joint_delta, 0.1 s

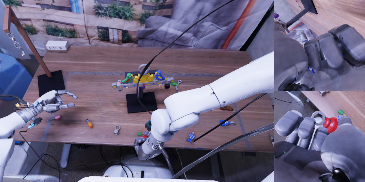R joints 55 -33 -122 -142 -110 48 -14, 301 -5 143, 62 43 -66, 77 -20 60, 36, tips -51 -142 240, -49 -189 241, -19 -135 143, 4 -133 146, 21 -137 140. L joints 71 41 -16 -82 -23 -21 -48, 446 330 184, -5 -92 -39, 94 9 -34, 41, tips -83 141 217, -84 193 218, -35 141 113, -14 141 110, 7 145 107. Camera 30 10 881, 58 4 -81, 6 -100 0

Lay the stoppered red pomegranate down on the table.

R494428509509526454492464t500500500i500500500m500500500r500500500 L500499502499500499500499t500500500i500500500r500500500l500500500
